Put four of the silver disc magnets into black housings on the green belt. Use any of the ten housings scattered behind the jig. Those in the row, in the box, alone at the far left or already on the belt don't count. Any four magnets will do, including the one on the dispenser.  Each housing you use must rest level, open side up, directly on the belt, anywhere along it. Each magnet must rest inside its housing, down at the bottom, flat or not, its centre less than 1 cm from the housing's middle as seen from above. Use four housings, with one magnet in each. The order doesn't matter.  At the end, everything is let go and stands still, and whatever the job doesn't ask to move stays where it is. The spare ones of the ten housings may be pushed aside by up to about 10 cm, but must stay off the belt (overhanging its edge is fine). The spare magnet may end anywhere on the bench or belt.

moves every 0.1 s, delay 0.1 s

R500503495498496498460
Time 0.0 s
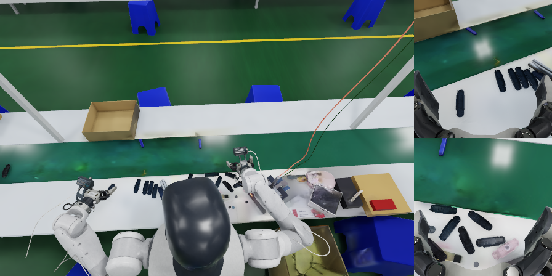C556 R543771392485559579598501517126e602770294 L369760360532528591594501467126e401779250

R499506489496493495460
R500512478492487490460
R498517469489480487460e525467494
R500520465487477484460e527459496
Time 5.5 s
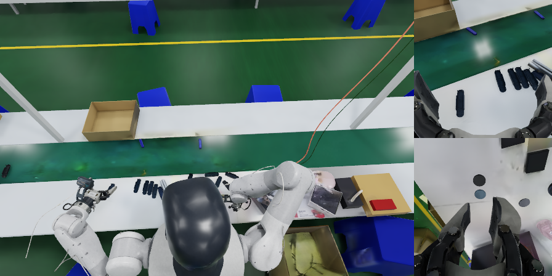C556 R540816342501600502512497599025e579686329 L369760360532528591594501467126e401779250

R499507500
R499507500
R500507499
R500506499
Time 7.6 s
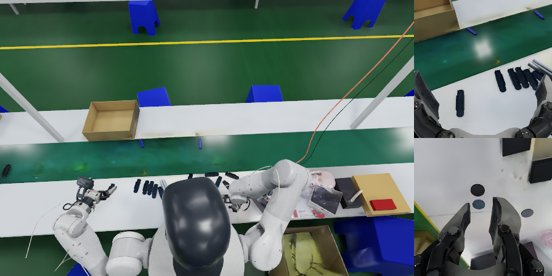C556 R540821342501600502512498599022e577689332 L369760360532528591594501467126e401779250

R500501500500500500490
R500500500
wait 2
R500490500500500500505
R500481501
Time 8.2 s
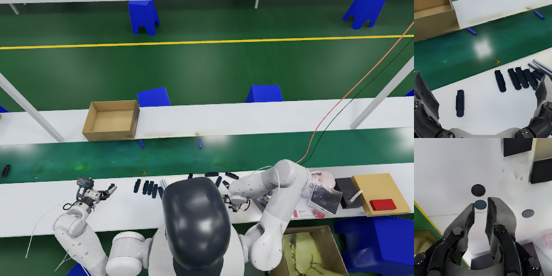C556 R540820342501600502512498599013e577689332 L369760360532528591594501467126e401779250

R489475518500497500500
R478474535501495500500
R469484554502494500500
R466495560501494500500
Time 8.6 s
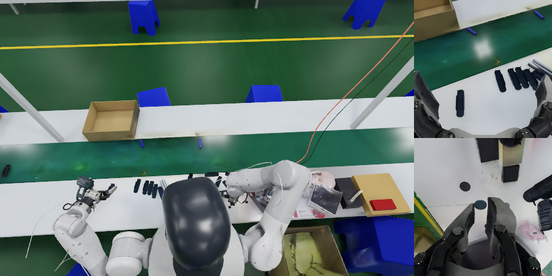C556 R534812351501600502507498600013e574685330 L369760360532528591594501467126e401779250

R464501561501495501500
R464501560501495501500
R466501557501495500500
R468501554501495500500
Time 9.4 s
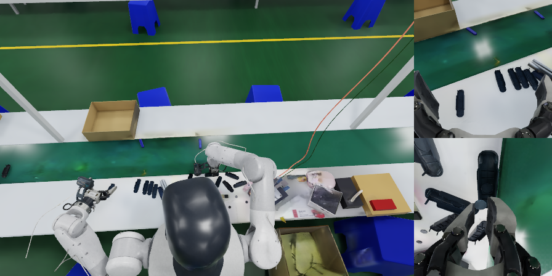C556 R511812392501600503493497600013e551700344 L369760360532528591594501467126e401779250

R497506503
R499502500
hold
hold
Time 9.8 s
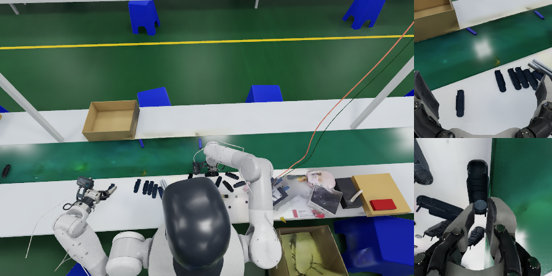C556 R510814393501600503493498600013e549703345 L369760360532528591594501467126e401779250

R500503499500498500500
R500507498500496500500
R499507497
R500505498
R500503499
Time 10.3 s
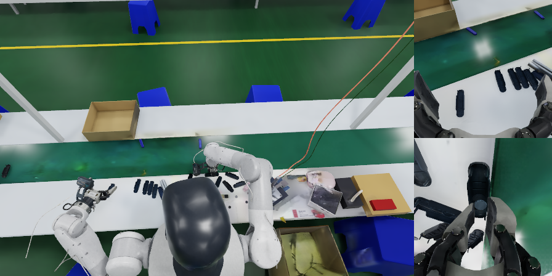C556 R509816393501600503490497599013e549704345 L369760360532528591594501467126e401779250

hold
hold
hold
hold
R500499500500500500528
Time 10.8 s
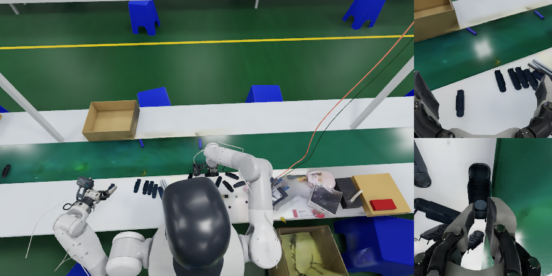C556 R509817393501600503490497599013e549705345 L369760360532528591594501467126e401779250

R500499500500500500528
R498503499500500500518
R496506499
R497508500
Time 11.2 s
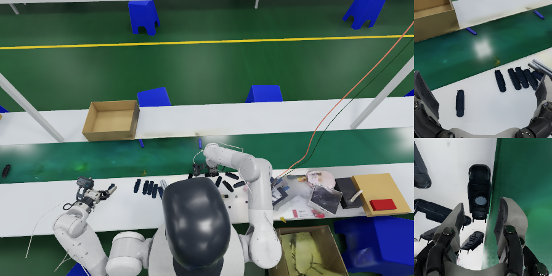C556 R509817393501600503490497599040e549705346 L369760360532528591594501467126e401779250

R499508500
R501505500
hold
hold
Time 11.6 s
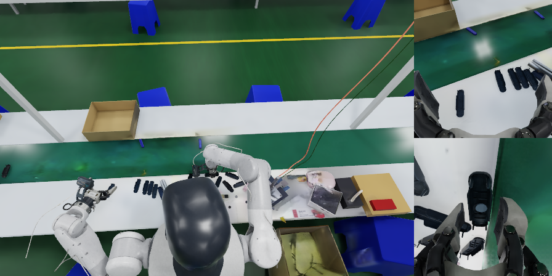C556 R509820393501600503490498599040e548707346 L369760360532528591594501467126e401779250

hold
R500500501500500500477
R500499500500499500477
R500500500500499500486
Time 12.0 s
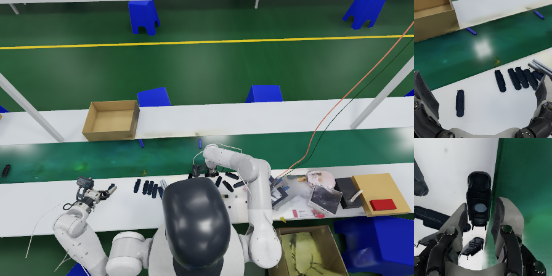C556 R509820393501600503490497599029e548707346 L369760360532528591594501467126e401779250

R500500500500500500492
R500492500500500500492
R500484500500500500491
R503475506500510500490
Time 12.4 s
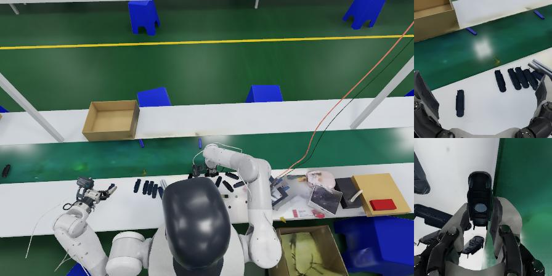C556 R509818393501600503489498599027e548706346 L369760360532528591594501467126e401779250

R506470511500519500490
R513480524501526500490
R517492531501531500490
R521503532501533499490
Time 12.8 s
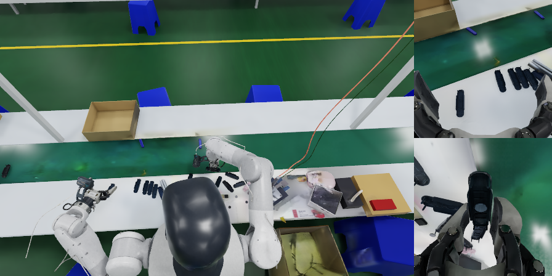C556 R512809398501600501521498598027e549703345 L369760360532528591594501467126e401779250

R520507530501533500490
R514517521500524500490
R509525512500515500490
R503523503500506500490
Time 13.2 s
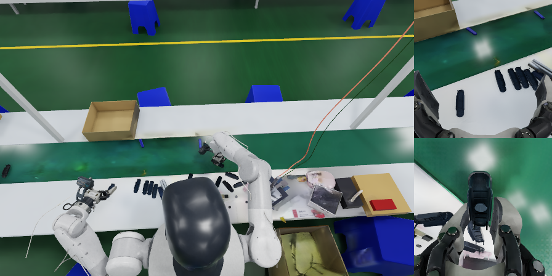C556 R519813408502600502558498582027e549711347 L369760360532528591594501467126e401779250

R501516500
R500507501
R500502501
hold
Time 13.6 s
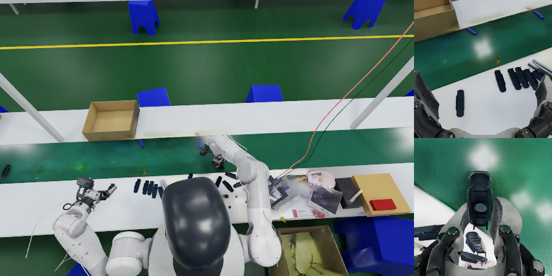C556 R519819408502600501560498580027e548716348 L369760360532528591594501467126e401779250

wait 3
R500502500
R500504500
R500504500
R500503500
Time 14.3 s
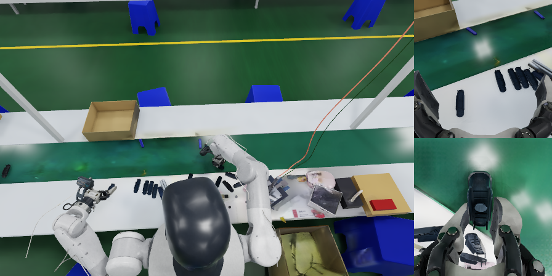C556 R519820408502600501560498580027e548717348 L369760360532528591594501467126e401779250

R500503500
R500503500
R500503501
R500500500
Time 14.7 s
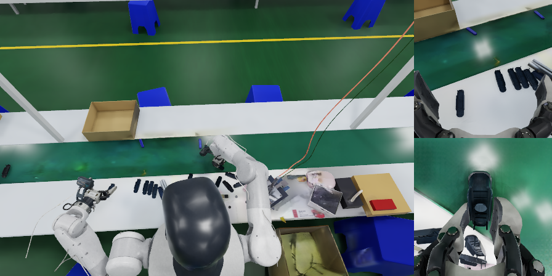C556 R519821409502600502560498580027e548717348 L369760360532528591594501467126e401779250

R500500500
hold
hold
hold
hold
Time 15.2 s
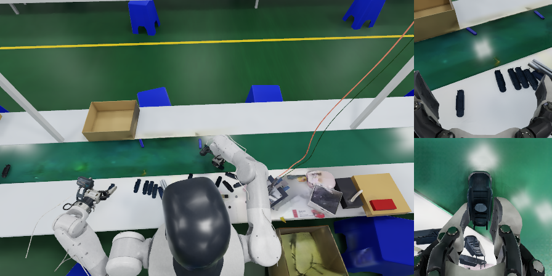C556 R519821409502600502560498580027e548717348 L369760360532528591594501467126e401779250

R500500500500500500514
R500500500500500500508
R500490500500500500505
R500481500
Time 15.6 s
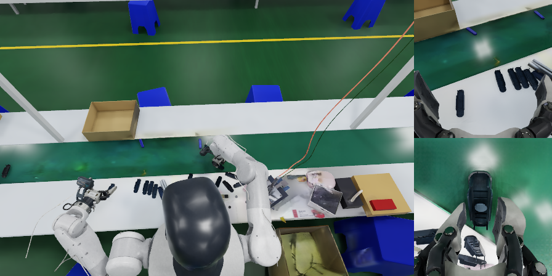C556 R519820408502600502560498580035e549716348 L369760360532528591594501467126e401779250

R503471485501494500500
R507468468500488500500
R511479449500483500500
R514493438500480500500
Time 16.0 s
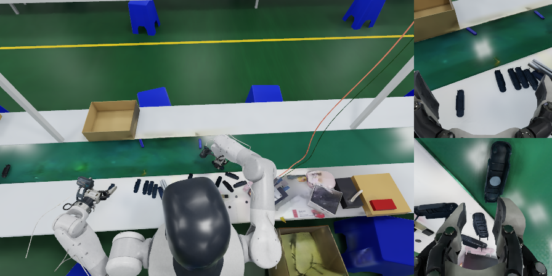C556 R521810400502600503550497587035e554704345 L369760360532528591594501467126e401779250

R516500428498479500500
R515499429499480500500
R515499430499480500500
R514499429499479500500
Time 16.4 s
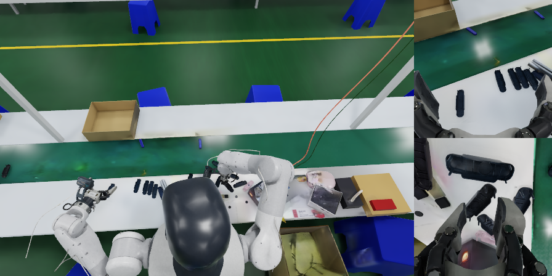C556 R527810373502600503521497598035e565689337 L369760360532528591594501467126e401779250

R513500434499481500500
R512501438499483500500
R510509454499486500500
R507517465499488501500
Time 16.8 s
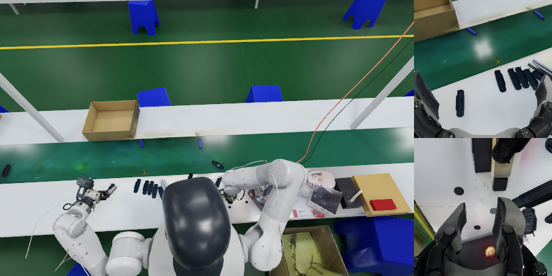C556 R532811349501600503494497600035e571683330 L369760360532528591594501467126e401779250

R504518481499494501500
R501515490
R499508499
R500502500
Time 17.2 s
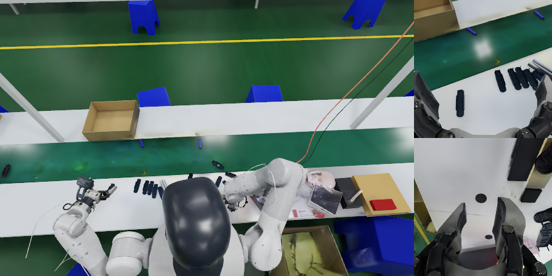C556 R533817342500600502486498599035e571685332 L369760360532528591594501467126e401779250

hold
hold
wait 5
R499503500500500500489
R499506501500500500489
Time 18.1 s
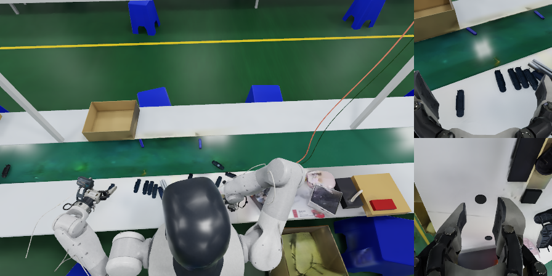C556 R533818342500600502486498599031e571686333 L369760360532528591594501467126e401779250

R500508501500500500494
R500506501
R500504499
R500503500
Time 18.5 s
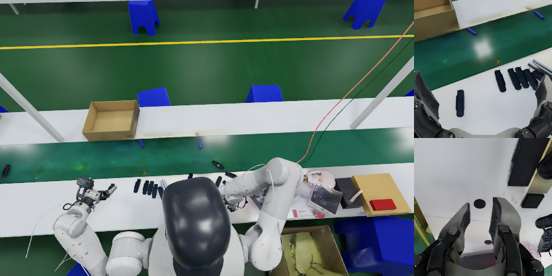C556 R533820342500600503486498599025e571688334 L369760360532528591594501467126e401779250

R500503500
R500503500
R500503500
R500500500
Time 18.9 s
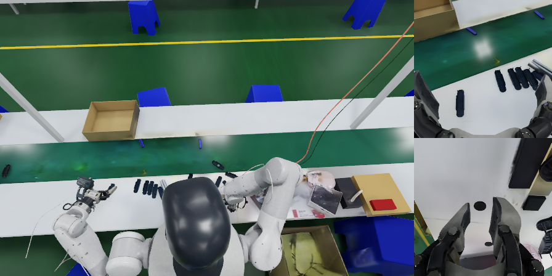C556 R533821342500600503486497599025e570688334 L369760360532528591594501467126e401779250

hold
R500499500
hold
R500501500
R500502499
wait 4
R500501500500500500484
R500501500500500500484
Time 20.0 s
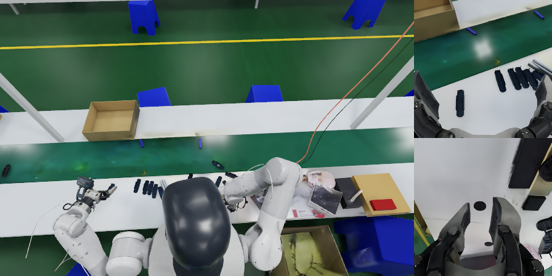C556 R533821342500600502486498599022e570688334 L369760360532528591594501467126e401779250

R500501501500500500490
R500500500500500500495
R500500500500500500495
hold
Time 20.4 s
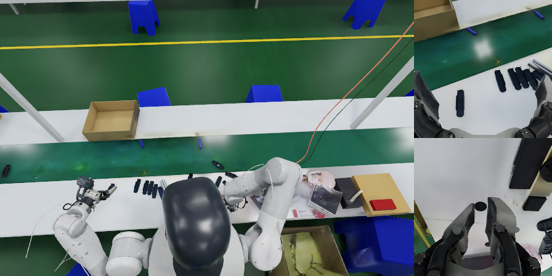C556 R533821342500600502486498599013e570688334 L369760360532528591594501467126e401779250

R500492500500500500505
R500484500
R489476510
R477472519
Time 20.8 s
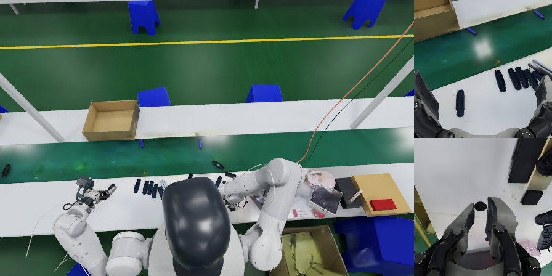C556 R533817342500600502487499599013e570686333 L369760360532528591594501467126e401779250

R462482534502498500500
R454494541
R451500541
R451501540
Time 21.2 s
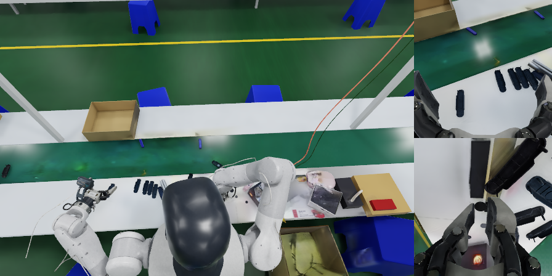C556 R518811355501600502486498599013e561686335 L369760360532528591594501467126e401779250

R455501537500499500500
R460500533
R468502526501499501500
R474504521
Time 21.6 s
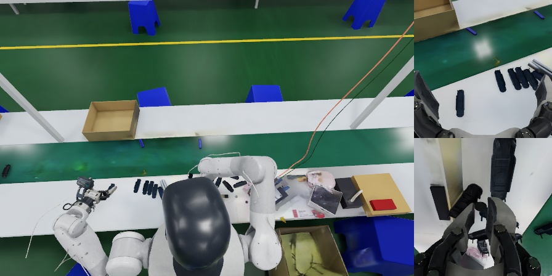C556 R499811371500600503484497599013e548693341 L369760360532528591594501467126e401779250

R485507512
R491508506
R497505501
hold
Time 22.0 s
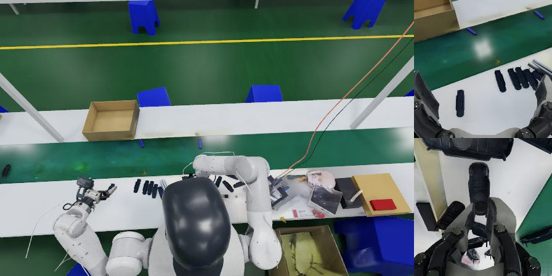C556 R495814374500600503484497599013e543697342 L369760360532528591594501467126e401779250

hold
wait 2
R501504500500498499500
R501507500500496499500
R500507499
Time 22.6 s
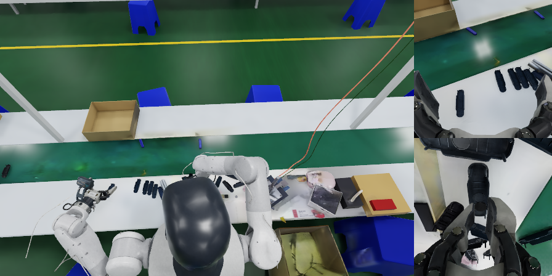C556 R495815374501600503482497598013e543698343 L369760360532528591594501467126e401779250

R499505499
R499503499
hold
hold
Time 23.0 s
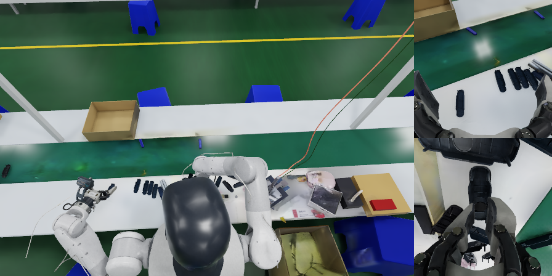C556 R495817374501600503480497598013e542699343 L369760360532528591594501467126e401779250

hold
R499500500500500501528
R500499500500500500528
R500503500499500500518
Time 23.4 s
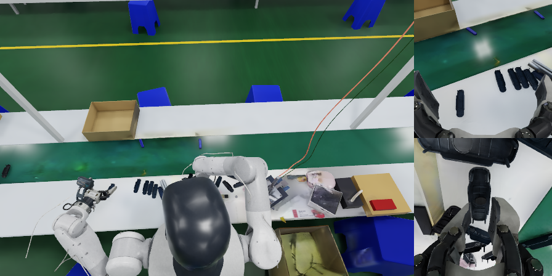C556 R495817374501600503480497598029e542699343 L369760360532528591594501467126e401779250

R500507500
R500508500
R499507500
R499504500
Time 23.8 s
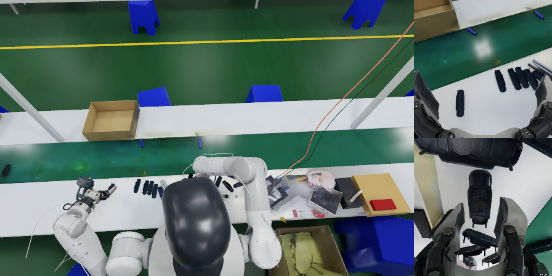C556 R495819374501600502480498598040e542701344 L369760360532528591594501467126e401779250

hold
hold
hold
R500500501500500500477
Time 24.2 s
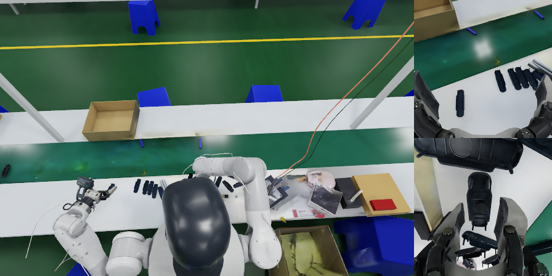C556 R495820374501600502481498598040e542701344 L369760360532528591594501467126e401779250

R500500500500500500477
R500500500500500500486
R500500500500500500491
R500491500500500500491
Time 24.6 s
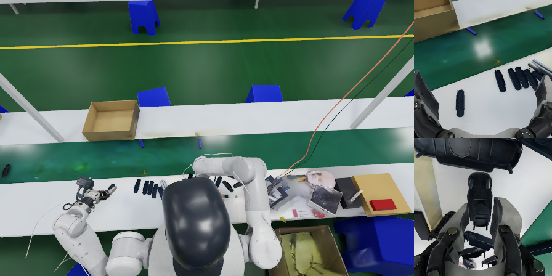C556 R495820374501600502481498598027e542701344 L369760360532528591594501467126e401779250

R500482500500500500491
R502474515501511500490
R504470529501522500490
R506481548502529500490
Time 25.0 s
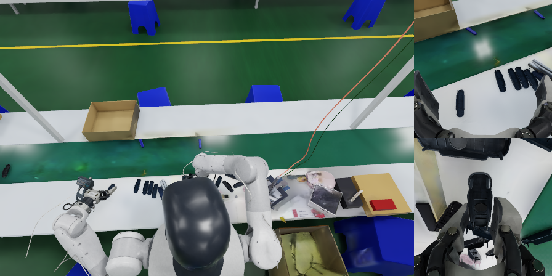C556 R496811378502600501496499600027e542700343 L369760360532528591594501467126e401779250

R507494558501533501490
R509502557501533500490
R508502554501531500490
R505510542501526500490
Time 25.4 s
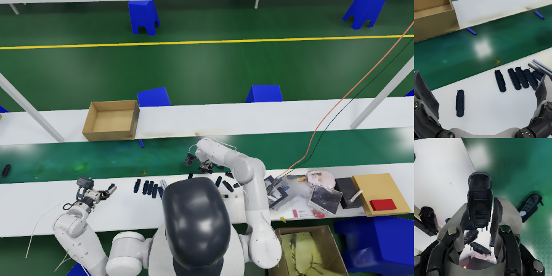C556 R499809400502600501542498591027e540708346 L369760360532528591594501467126e401779250

R505519532501523500490
R502524514499513500490
R501524505500505500490
R500518500
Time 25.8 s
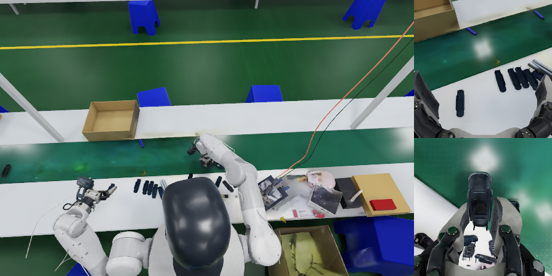C556 R501818408502600502560497580027e536720347 L369760360532528591594501467126e401779250

R500512499
R500505500
hold
hold
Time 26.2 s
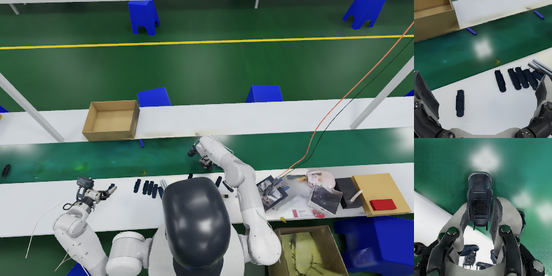C556 R501821407502600502561497580027e536723347 L369760360532528591594501467126e401779250

hold
R500499501500500500514
R500499501500500500508
R500490500
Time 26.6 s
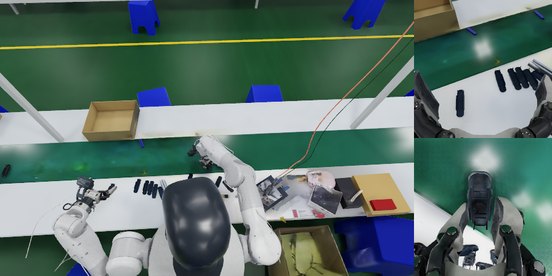C556 R501820408502600502561497579032e536722347 L369760360532528591594501467126e401779250

R500482499
R510472489
R522468477500499500500
R534478461499497500500
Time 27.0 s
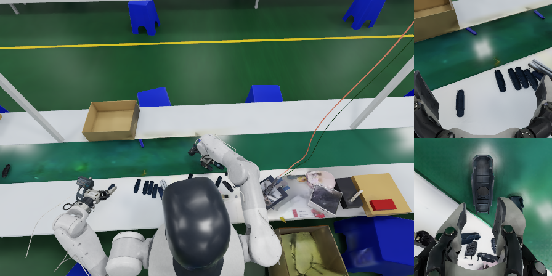C556 R505811403502600502560497580035e543712346 L369760360532528591594501467126e401779250

R541492451499497500500
R546500445499497500500
R545499446499497500500
R545499445499497500500
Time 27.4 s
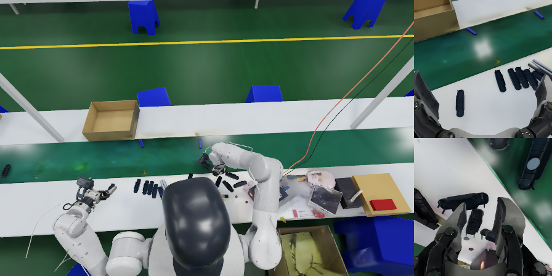C556 R520810386502600502557497582035e559696341 L369760360532528591594501467126e401779250

R545499446499497500500
R542500449
R538502453499498500500
R529510464
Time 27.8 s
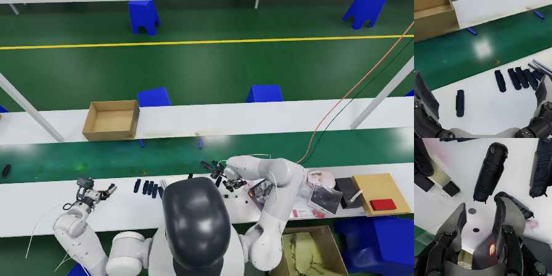C556 R538810366502600502554497584035e574688333 L369760360532528591594501467126e401779250

R521517474
R511517486
R504515493
R500508498
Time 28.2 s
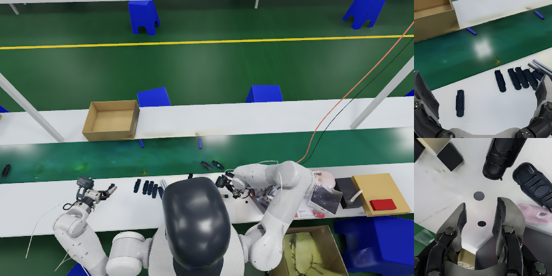C556 R545816357502600502553498585035e580688330 L369760360532528591594501467126e401779250

R500502500
hold
hold
R500503501500499500490
R500506501500499500490
